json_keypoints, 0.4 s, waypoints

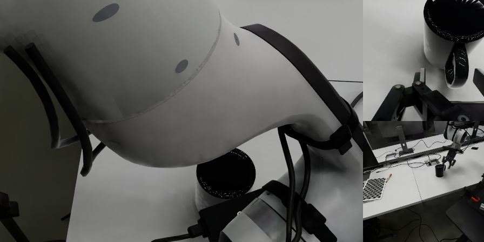R 529 -61 54, -6 67 -74, 100 9 0, 66. Camera 368 -336 806, 15 52 -84, 96 -27 0
{"arm": {"points": [535.8, -140.8, 143.0, 485.6, -64.4, 54.1, 571.7, -57.0, 53.9]}}

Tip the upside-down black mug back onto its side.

{"arm": {"points": [544.2, -139.3, 143.6, 518.8, -61.1, 54.6, 551.4, -57.5, 54.6]}}
